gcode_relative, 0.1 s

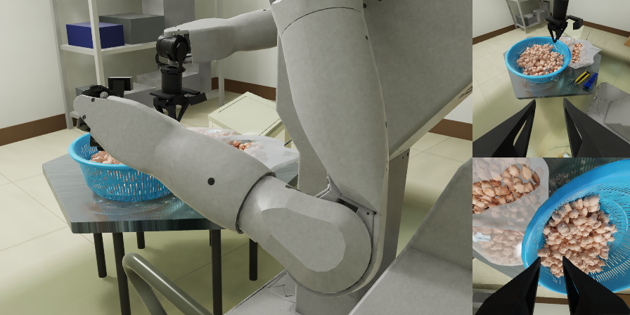R 568 -6 165, 7 0 -100, -12 99 -1, 37. L 358 290 240, 55 -65 -53, -76 -65 0, 46. Camera -439 855 571, 62 -69 -36, -75 -66 -1

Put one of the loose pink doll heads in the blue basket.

T1 G91 G1 X-14.7 Y-15.3 Z-3.7 A0.0 B0.0 C2.5 S31.1
T2 G91 G1 X0.0 Y0.0 Z0.0 A0.0 B0.0 C0.0 S47.3
